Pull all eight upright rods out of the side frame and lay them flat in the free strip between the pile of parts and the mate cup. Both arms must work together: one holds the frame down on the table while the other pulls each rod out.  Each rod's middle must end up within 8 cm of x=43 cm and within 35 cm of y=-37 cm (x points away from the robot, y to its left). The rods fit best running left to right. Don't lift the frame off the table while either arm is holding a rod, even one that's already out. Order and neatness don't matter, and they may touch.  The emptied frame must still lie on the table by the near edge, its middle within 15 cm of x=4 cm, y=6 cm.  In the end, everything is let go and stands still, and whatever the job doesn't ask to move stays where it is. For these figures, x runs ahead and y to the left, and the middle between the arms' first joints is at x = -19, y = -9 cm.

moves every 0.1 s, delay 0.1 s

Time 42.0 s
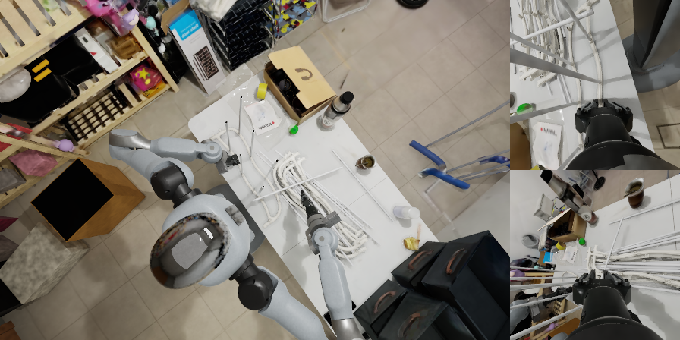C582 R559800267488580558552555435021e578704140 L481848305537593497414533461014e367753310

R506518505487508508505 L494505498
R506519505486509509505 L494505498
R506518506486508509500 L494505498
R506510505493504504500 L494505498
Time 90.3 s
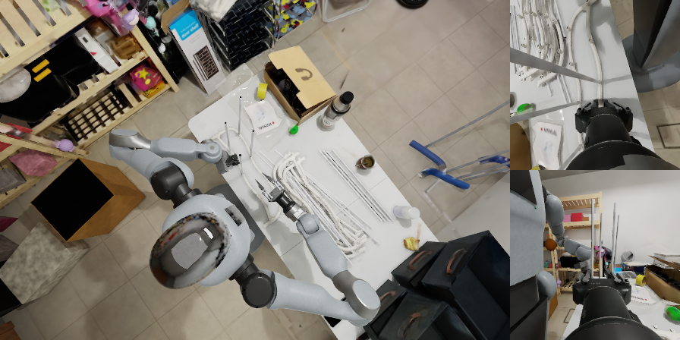C582 R505783283430502571571503570040e590722170 L481848305537593497414533461014e367753310

R488500499501499501500 L494505498
R490499499 L494505498
R492500499501499501500 L494505498
R493499499 L494505498
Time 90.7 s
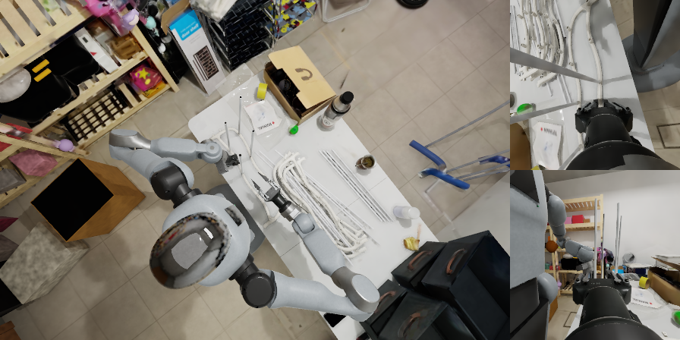C582 R501783283429501570570503571040e591723173 L481848305537593497414533461014e367753310

R494499500501500501500 L494505498
R494498501e501499508 L494505498
R493498500e502498510 L494505498
R495499499 L494505498
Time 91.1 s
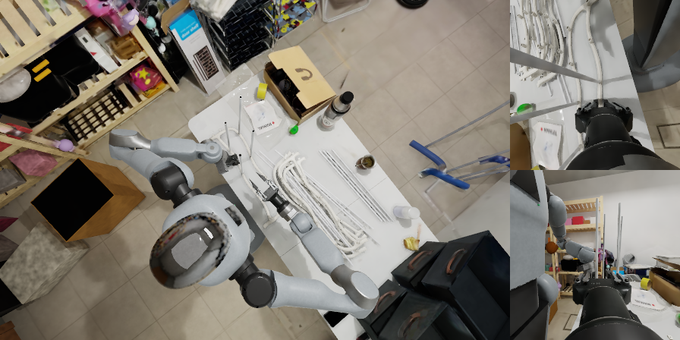C582 R499783284429500571571503571040e591723175 L481848305537593497414533461014e367753310

R498500499 L494505498
L494505498
L494505498
L494505498
L494505498
L494505498
L494505498
L494505498
L494505498
L494505498
L494505498
L494505498
R490499510500500501495 L494505498
R480499520500500501495 L494505498
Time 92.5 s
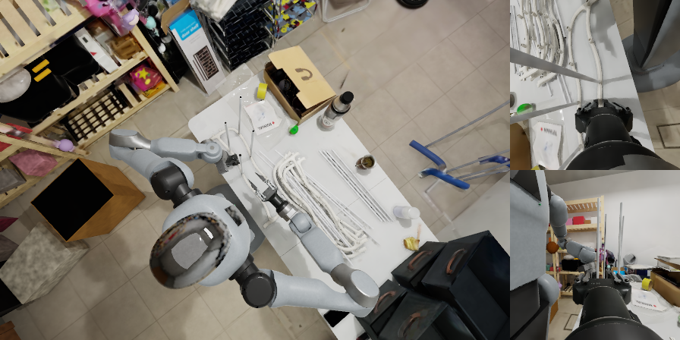C582 R498783285429499571571503570040e591724178 L481848305537593497414533461014e367753310

R473498525501499501489 L494505498
R473498525501499500491 L494505498
R480499519500500500486 L494505498
R487499513500500500490e499499525 L494505498
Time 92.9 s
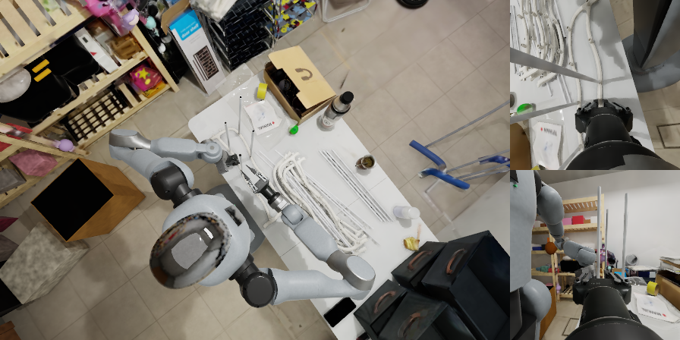C582 R488782294429499570570503571027e591728189 L481848305537593497414533461014e367753310

R494500506500500500474e500496517 L494505498
R498501502500499500479 L494505498
R501501500500500500489 L494505498
R501501500500500500492 L494505498
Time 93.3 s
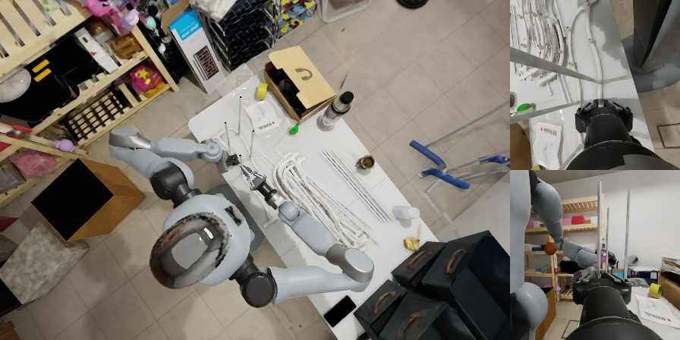C582 R486782296429498570570503571010e591727193 L481848305537593497414533461014e367753310

R501501500500500500492 L494505498
R501501500500500500492 L494505498
R501497501 L494505498
R501493501 L494505498
R501480500 L494505498
R501467500 L494505498
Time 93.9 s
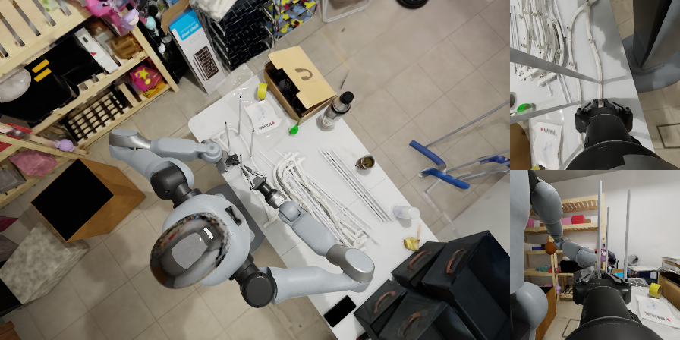C582 R487782296429501570570504571010e591724192 L481848305537593497414533461014e367753310

R500445501 L494505498
R500439500 L494506498
R500460500 L494505498
R499485499 L494505499
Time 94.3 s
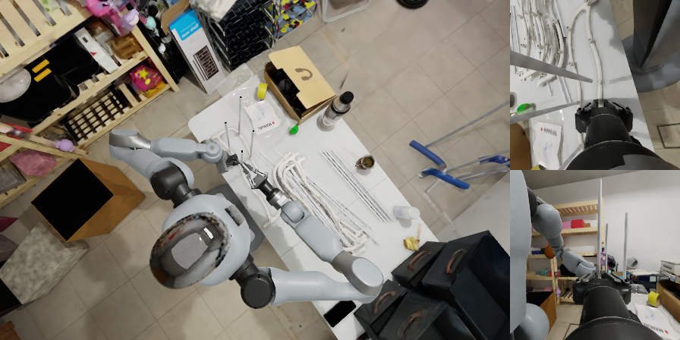C582 R487761296429498570570503571010e592715188 L481848305537593497414533461014e367753310

L494505498
L494505498
L494505499
L494505498
L494505498
L494505499
L494505499
L494505498
L494505498
L494505499
L494505498
R514498496498501498492 L494505498
R529496493496501495492 L494505499
R529495494497501495492 L494505499
